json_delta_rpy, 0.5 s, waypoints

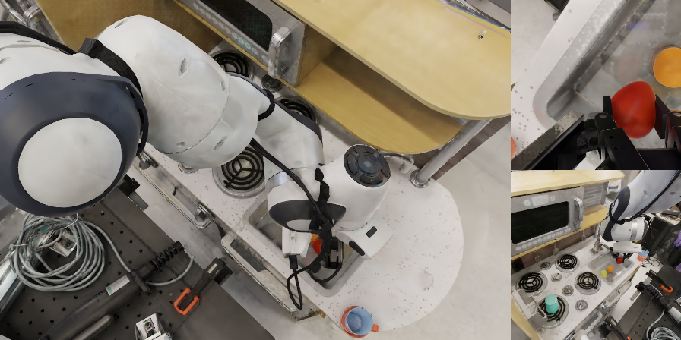R 553 -220 80, -13 -6 -99, 73 67 -14, 37. Camera 332 -240 960, 26 26 -93, 70 -71 0

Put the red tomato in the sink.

{"arm": {"position": {"x": 5.4, "y": -6.0, "z": -43.3}, "rotation": {"roll": -1.5, "pitch": -1.5, "yaw": -3.3}, "grip": 0.00}}
